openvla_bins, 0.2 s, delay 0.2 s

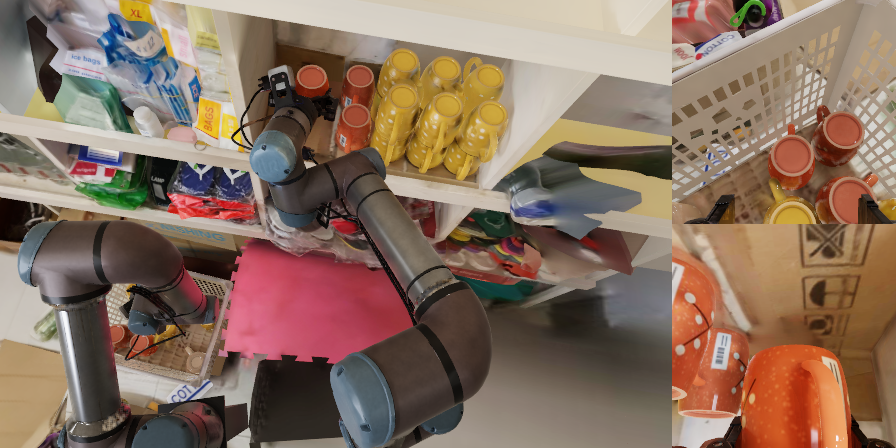R -53 -298 976, 18 -63 76, -97 -25 3, 71. L -601 309 1399, -38 60 70, -69 -69 21, 87. Camera 937, 6 -34 -94

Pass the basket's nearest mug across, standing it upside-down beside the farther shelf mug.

128 126 144 128 128 128 91 125 132 133 128 128 128 255
